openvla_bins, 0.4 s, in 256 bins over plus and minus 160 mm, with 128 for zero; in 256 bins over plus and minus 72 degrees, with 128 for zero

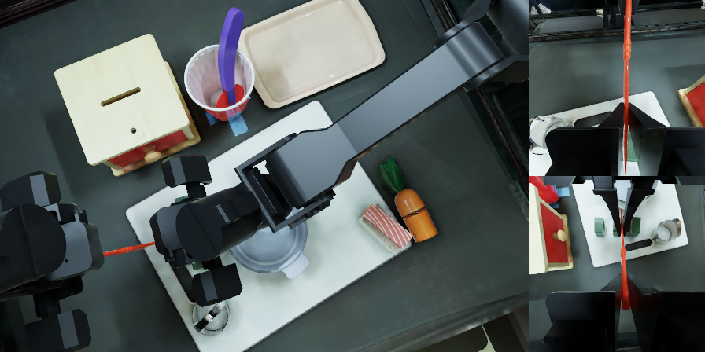R -208 97 529, 33 7 94, 28 94 -17, 3. L -129 88 599, -72 33 61, -29 -94 18, 2. Camera 704, 0 -16 -99

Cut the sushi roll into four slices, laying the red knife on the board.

129 131 130 128 128 128 0 129 130 130 129 128 127 0
